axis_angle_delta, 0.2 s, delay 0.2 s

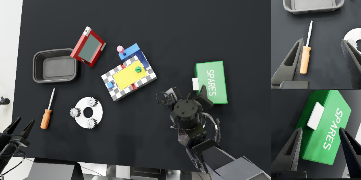R 364 -265 101, 74 -20 -64, 41 -63 66, 53. L 247 344 176, 82 -7 -57, -8 -100 0, 54. Camera 299 -196 730, 11 22 -97, 2 -97 -22

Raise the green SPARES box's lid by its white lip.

right position: 0.8 -0.3 -0.9; rotation: -0.62 0.65 -0.44 0.5; gripper: 5.4
left position: 0.0 0.0 0.0; gripper: 5.4
